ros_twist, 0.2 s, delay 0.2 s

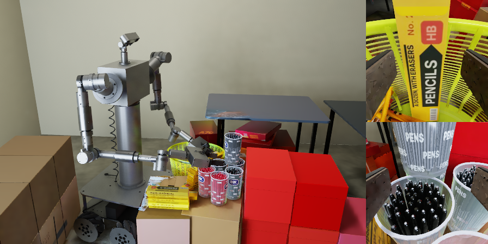R 598 -220 669, 78 57 -26, 58 -81 0, 77. L 492 100 519, 89 -15 -43, -13 -99 8, 60. Camera 946 -1671 1414, -33 88 -34, 94 35 0

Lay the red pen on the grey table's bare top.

right_twist: {linear: {x: 0.000, y: 0.000, z: 0.000}, angular: {x: 0.00, y: 0.00, z: 0.00}}
right_gripper: {position: 0.078}
left_twist: {linear: {x: -0.117, y: -0.135, z: -0.081}, angular: {x: -0.03, y: 0.42, z: -0.72}}
left_gripper: {position: 0.034}
